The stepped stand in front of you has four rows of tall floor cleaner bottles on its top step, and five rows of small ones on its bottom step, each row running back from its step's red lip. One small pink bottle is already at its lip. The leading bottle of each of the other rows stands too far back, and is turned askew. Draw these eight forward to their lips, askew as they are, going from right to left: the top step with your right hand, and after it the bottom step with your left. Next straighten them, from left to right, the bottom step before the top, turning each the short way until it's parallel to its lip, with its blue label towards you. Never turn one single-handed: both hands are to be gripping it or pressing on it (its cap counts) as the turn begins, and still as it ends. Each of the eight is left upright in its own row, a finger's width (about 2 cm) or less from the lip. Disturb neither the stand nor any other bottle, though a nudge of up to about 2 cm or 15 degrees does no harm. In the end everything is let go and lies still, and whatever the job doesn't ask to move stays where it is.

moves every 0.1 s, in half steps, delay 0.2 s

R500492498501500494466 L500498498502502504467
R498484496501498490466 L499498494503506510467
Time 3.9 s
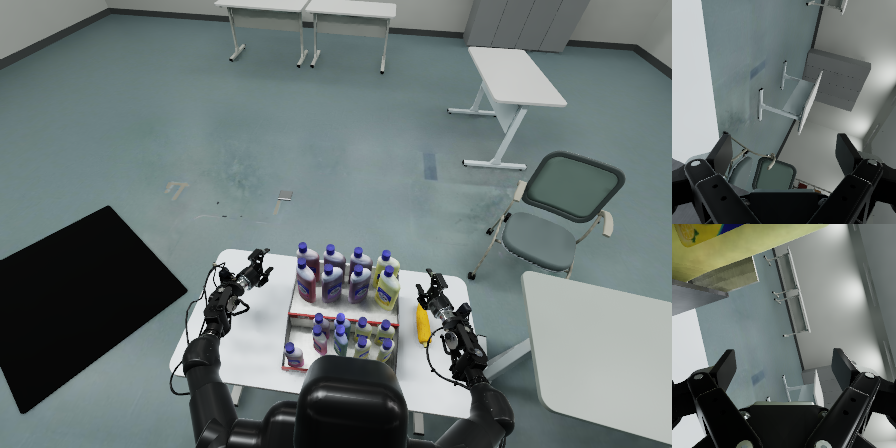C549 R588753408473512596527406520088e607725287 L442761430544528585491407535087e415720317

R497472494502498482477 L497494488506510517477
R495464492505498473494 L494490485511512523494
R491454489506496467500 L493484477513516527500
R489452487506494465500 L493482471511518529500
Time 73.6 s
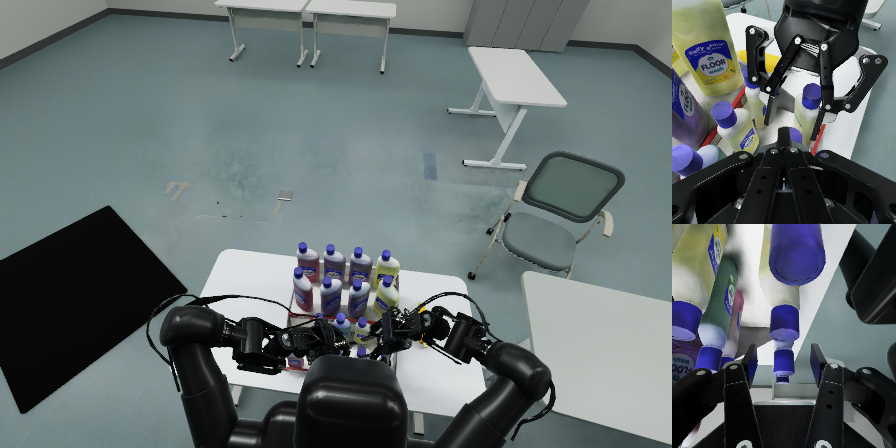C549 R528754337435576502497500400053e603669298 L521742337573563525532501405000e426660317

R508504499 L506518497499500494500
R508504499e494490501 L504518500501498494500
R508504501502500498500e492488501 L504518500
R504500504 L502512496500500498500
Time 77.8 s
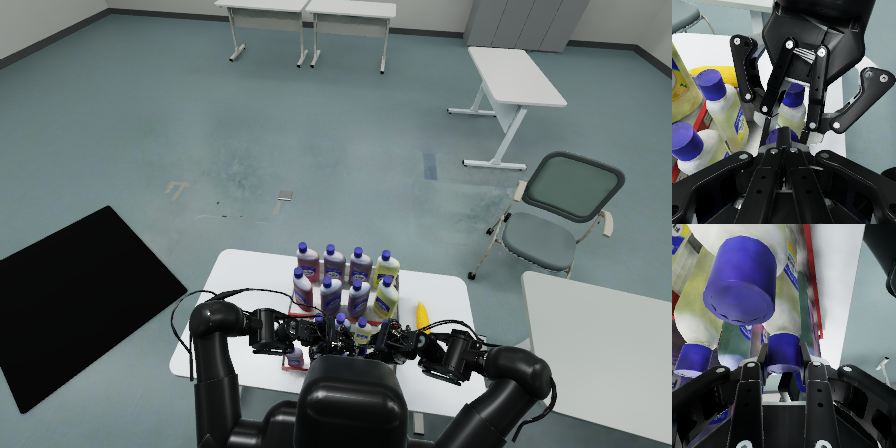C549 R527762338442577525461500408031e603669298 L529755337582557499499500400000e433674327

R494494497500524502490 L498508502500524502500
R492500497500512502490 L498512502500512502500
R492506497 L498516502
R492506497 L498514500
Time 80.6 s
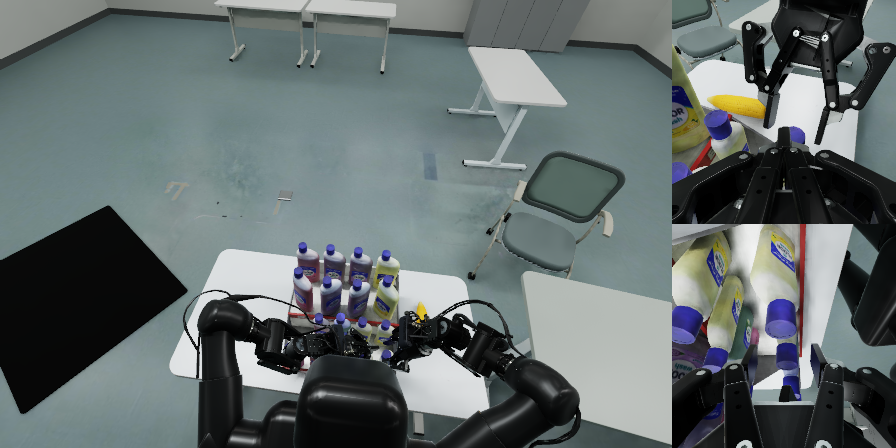C549 R546754335447585508484500401053e607663288 L540746335587546519521501402000e438675328

R514506498500486496500 L511504491500490496500
R516508498500488496500e460470522 L509504491500490496500
R514506500500488496500 L509502489500494498500
R508502503501492494500 L505502491
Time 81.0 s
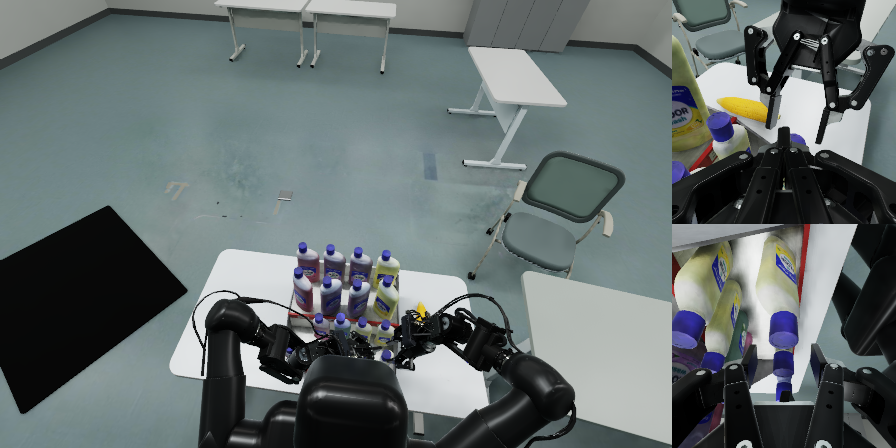C549 R549755335448586503493500400053e605662290 L542746335586543527530501404000e441677329

L503502494
Re506504497 L502500498
Re508504497 L502500498
R500500496
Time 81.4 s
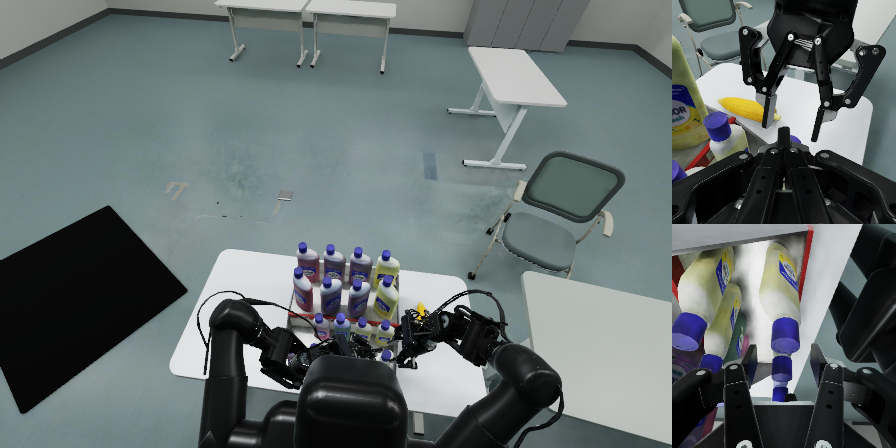C549 R550756335451587502498501400053e598657293 L543747334586543529531501405000e443678329

hold
hold
hold
hold
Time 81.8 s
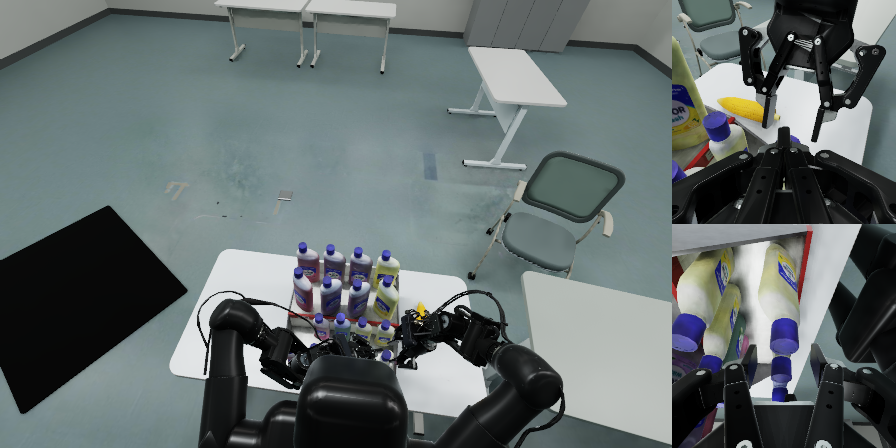C549 R550756335451587502497500400053e599657293 L543747334586543529531501405000e443678329

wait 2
R496514500 L510516503
R490528499 L519530506
R486534500 L521534506
R486532498 L521532506
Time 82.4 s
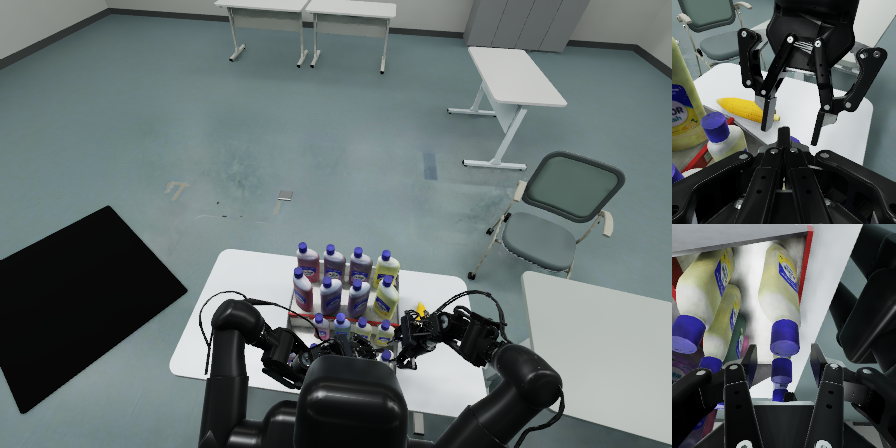C549 R550757335451587502497501400053e599658294 L544748334586542529531501405000e444680330

R490524499 L516524502
R494516499 L510520501e502530504
R496508500500500502460e485496510 L504516500e494528505
R498502502500500502460e483492508 L498514504
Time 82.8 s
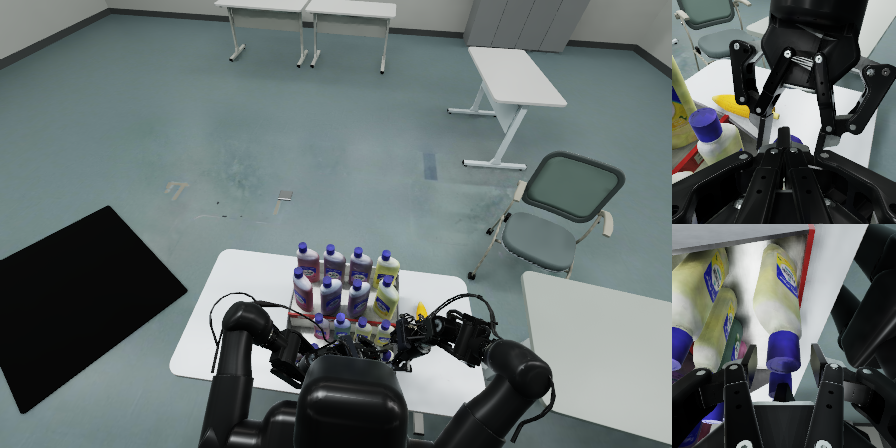C549 R548763335451587501497500400053e597660297 L548754335586543528531501405000e448685331

R502500504500500498470 L498514504
R502498504500500498480 L498514502
R500492504500502500480 L498508500
R500484504502502500480 L496504500
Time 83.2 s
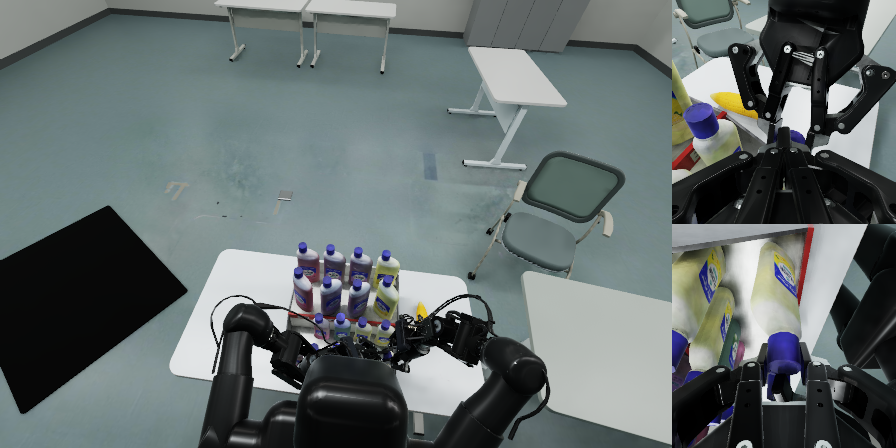C549 R547764334450587501498500400031e595659299 L548756335586542528531500405000e448688331

R498486504502508500490 L496502500498504502500
R497488506502516502490 L494504503498508502500e478502500
R495492509502526502490 L492506505500516504500e474504499
R495492507502532502490e502484482 L492508505500520504500
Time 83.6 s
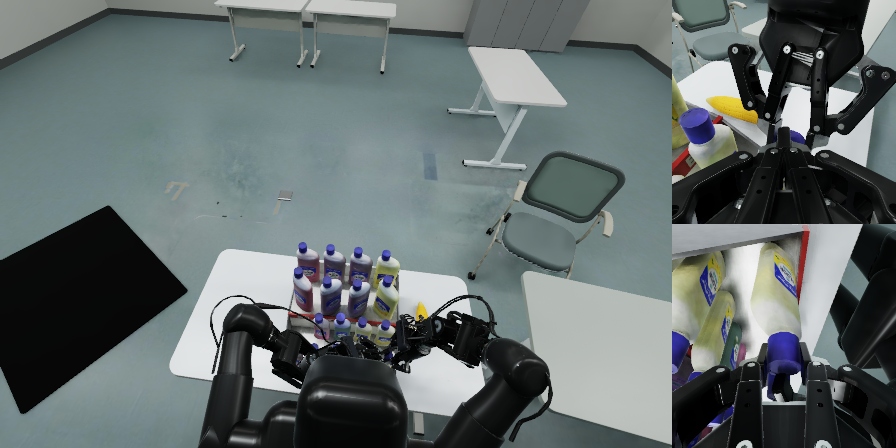C549 R548763334451587502493499400031e596658297 L549755335587541526528500404000e447688331

R496494504502534502490 L493508509500520502500
R496494504502534502490 L493510507500520502500
R496494504502534502490 L493510507500520504500
R496494504502534502490 L493510509500520504500
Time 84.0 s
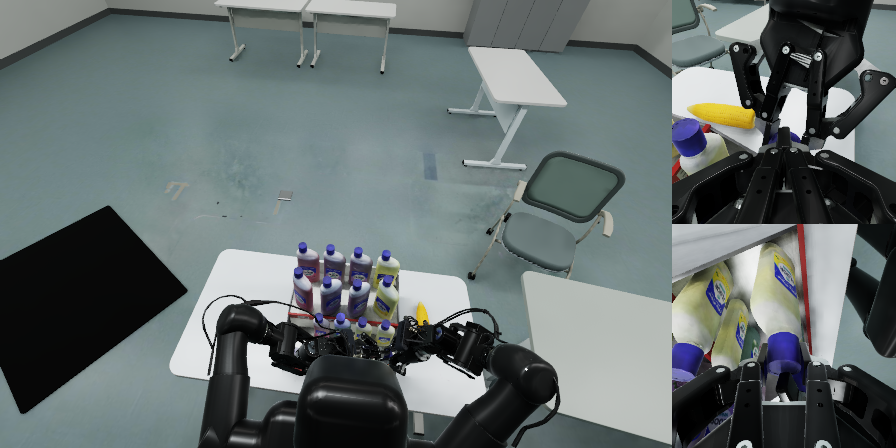C549 R548762335453587514470500405031e597656294 L549755334590541512513499401000e443688331

R496494504502534502490 L495508509502520504500
R496494502500532502490 L495510507502522504500
R496494500500532500490 L495510507502522504500
R496496502502534500490 L495510507502520502500
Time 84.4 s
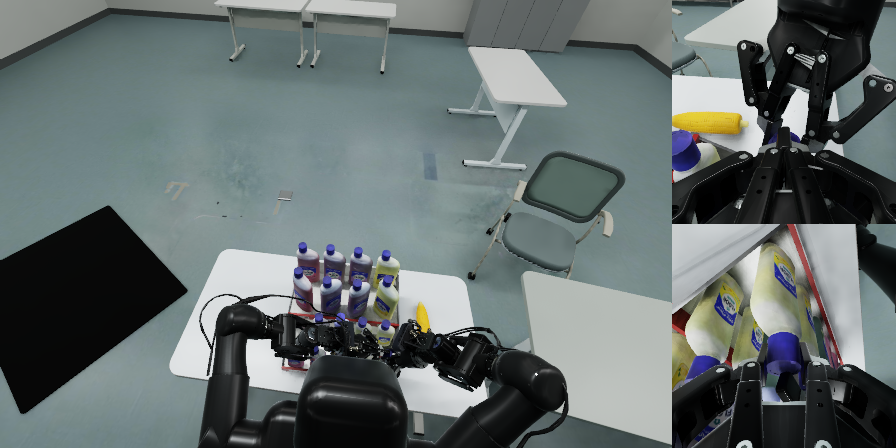C549 R548762335458587526447500415031e598655291 L549754335591541497497500400000e443688331

R496496502502528500490 L497512506500518502500
R496496502502524502490 L496510504500516502500
R494500503502512502490 L497514506500506504500
R494508501 L496518504
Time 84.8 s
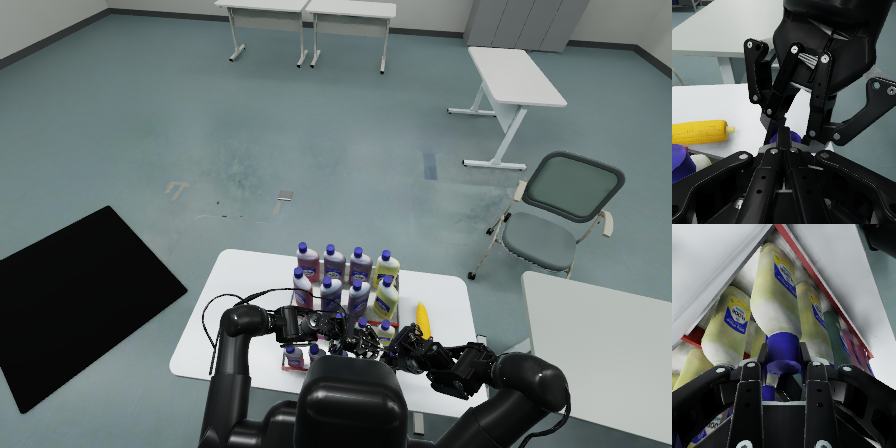C549 R548762335466587535428500430031e598654291 L549754335590541483481500402000e445690331

R494508503 L496518502e492518501
R496504502 L496514502e492516501
R497498506 L494508505
R498498504 L492508505
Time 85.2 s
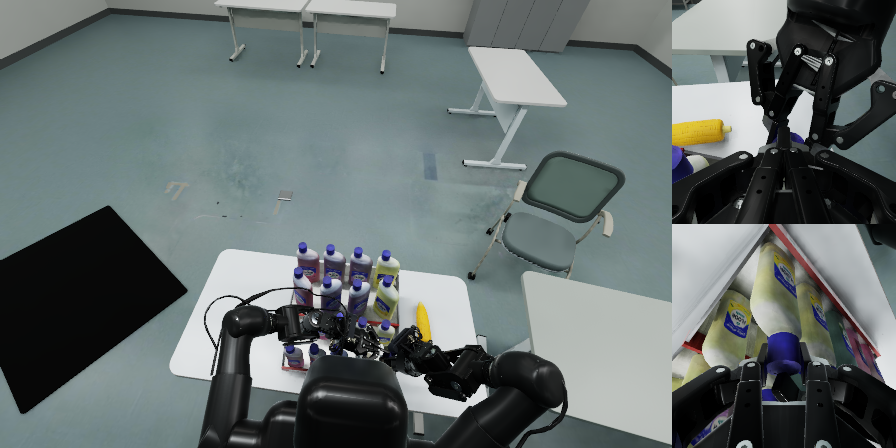C549 R548764335467587536426500433031e598655292 L550756335589542481479500402000e445692332

R498498504 L492508505
R498498504 L494508505
L494508505
L494508503
L494508503
R500498502500500500524 L494496503
R500496502500500500524 L494486503
R498482500500500500518 L490466505500494500500
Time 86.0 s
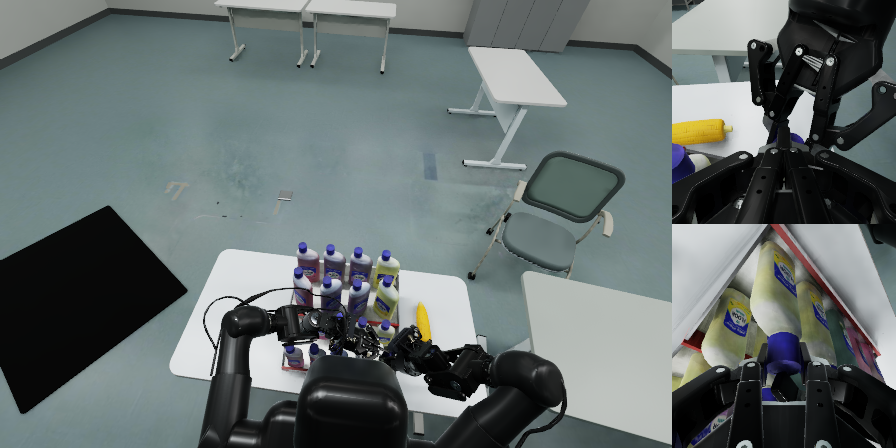C549 R548763335466587536426500432033e598655292 L549756335589542482480500402000e444692332

R498470498 L489446509502490498500
R488448505500496500500 L476424517502482496500
R481434510500494500500 L464410524502476496500
R470422523504494502500 L447404530501474494500
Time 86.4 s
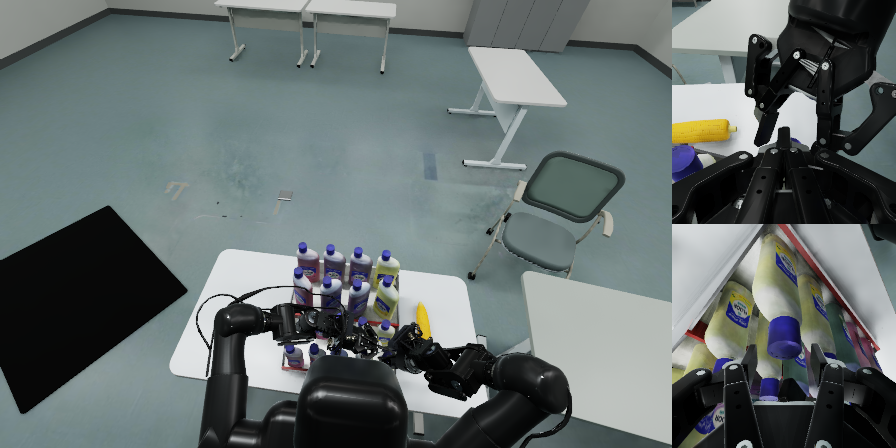C549 R547759336466587536427500432053e598653289 L547749336590542486485499401000e440686330

R463418530504496502500 L437404533503474494500
R454420537504496504500 L428412540504472496500
R448424540506494503500e477482496 L422416543503474494500
R452438537506496501460 L428434542503478494500e422480450
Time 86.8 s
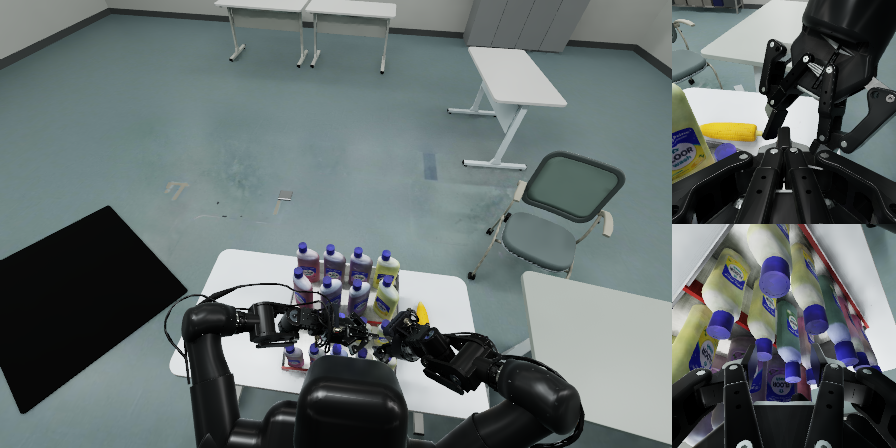C549 R540743341463586536429499430053e595646283 L537732341592540503503499400000e426676325

R453452533504498502460 L434450539504480496500
R457458531502496502460 L437460535502482496500
R476476517500498502478 L462474522502490498500
R474478519502498502493 L462476522502490498540
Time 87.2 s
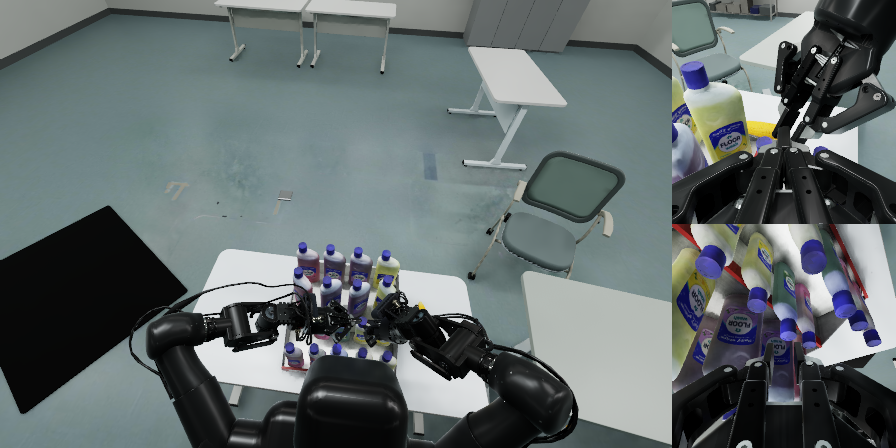C549 R530731348460583539430500428014e590643283 L523721348591537517518500402000e412671315

R461472526502498502500 L449474528502488496540
R451466533504498504500 L437470535502484496540
R472482519 L460480522502490498525
R472486519500498502500 L460482522502492498513
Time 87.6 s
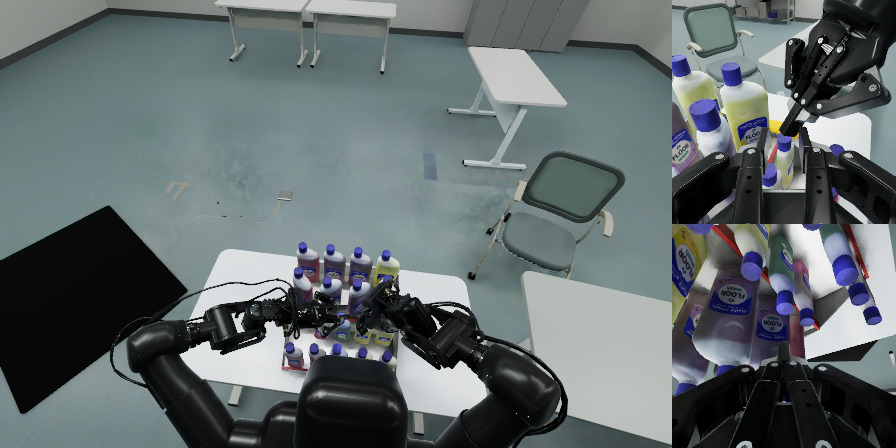C549 R522724354457581541431500427000e585642286 L514717353590535524526500403035e405670309

R459478529500498504500 L449484530502490496505
R448472536505498506500 L436480543504484496500
R470488519e488506519 L461486526502490498500
R470490519502500502500e486510522 L461492526502492498500
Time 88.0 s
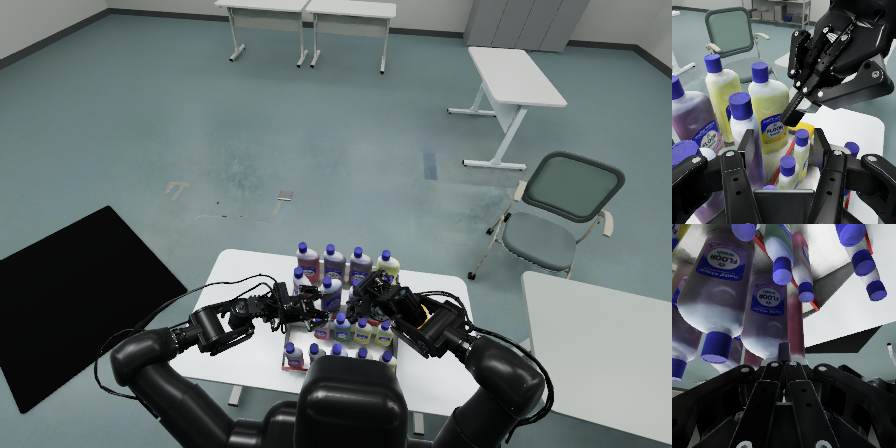C549 R514718360454578542432500426000e580642289 L504714358589534530532500405054e400670303

R459484533502500504500 L449492534502490498500
R448480538505498506500 L436490543502486498500
R468492520 L461492526502490498500
R466494522502500504500 L461498528502492498500
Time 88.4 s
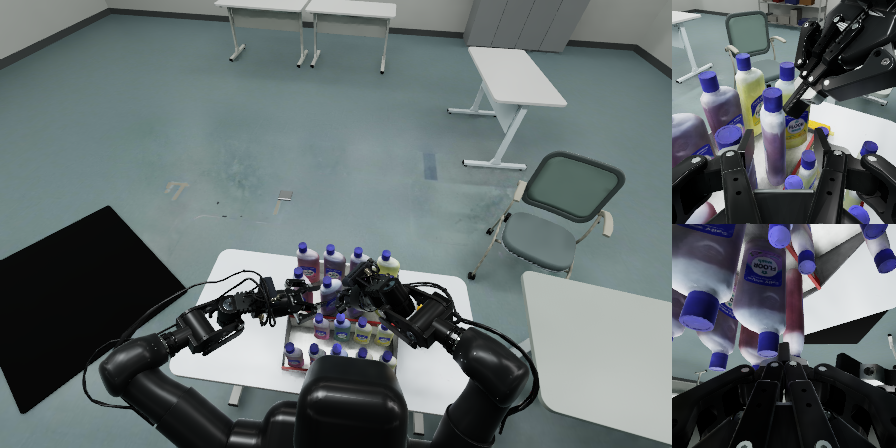C549 R506714367451575545433501426000e575643293 L495712364587532536539500408054e397671299

R453488533505500508500 L452500537502490498500
R444488540507498507500 L441500547504486496500
R468498522 L465500528502492498500
R466500522503500506500 L465506530502494498500
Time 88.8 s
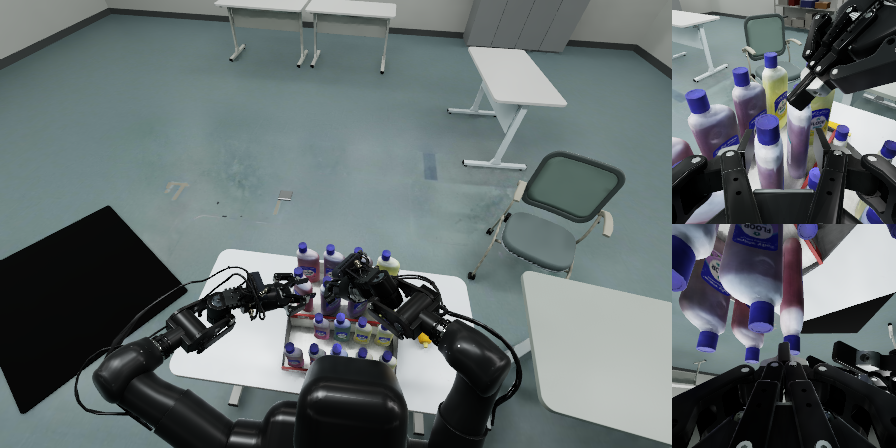C549 R497710373448571548433501426000e570645298 L486712371585530543545500411054e395672297

R455496531505500510500 L462506538502492498500
R453500531507498507500 L458512541500490498500
R464504524505500506500 L471506529502494498500
R472506519502500504500 L479508526502496498500
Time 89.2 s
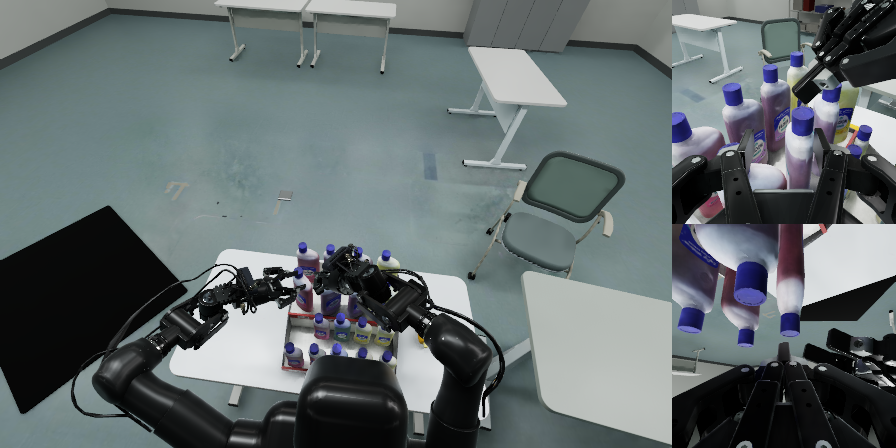C549 R488708379444565551433500425000e565648302 L478713378583529548550500413054e395673297

R476506517502500504500e494524521 L484508524502496498500
R479506514502500504500e500522520 L488508519e499514508
R485508510500500504500 L492506515e499514506
R489508509502500502500 L491510513498498500500
